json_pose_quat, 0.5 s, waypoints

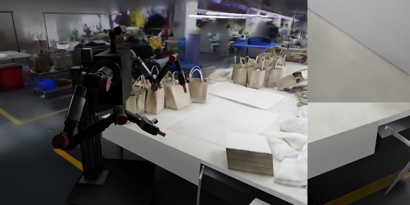R 317 -282 225, 68 44 -59, 53 -85 -1, 70. L 478 425 262, 31 -2 -95, -2 -100 2, 70. Camera 397 -1435 821, -9 93 -34, 99 10 0
{"right": {"position": [0.317, -0.282, 0.225], "rotation": [0.132, -0.856, -0.245, -0.436], "gripper": 0.070}, "left": {"position": [0.478, 0.425, 0.262], "rotation": [0.010, 0.987, -0.009, 0.158], "gripper": 0.070}}

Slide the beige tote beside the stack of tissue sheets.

{"right": {"position": [0.319, -0.178, 0.244], "rotation": [0.243, -0.762, -0.451, -0.397]}, "left": {"position": [0.558, 0.455, 0.314], "rotation": [0.008, 0.987, -0.009, 0.161]}}
